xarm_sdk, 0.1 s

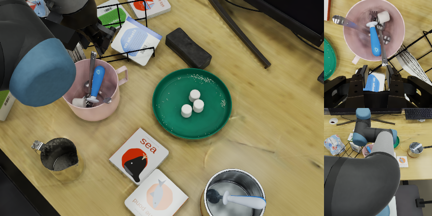R 496 82 157, 14 5 -99, -32 95 0, 31. Camera 284 -315 704, 33 31 -89, 69 -73 0
arm.set_servo_cartesian([496.4, 82.2, 157.3, 179.9, 8.7, -161.2])
arm.set_gripper_position(308)

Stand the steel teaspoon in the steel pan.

arm.set_servo_cartesian([499.0, 103.2, 158.9, 179.4, 8.1, -156.3])
arm.set_gripper_position(307)
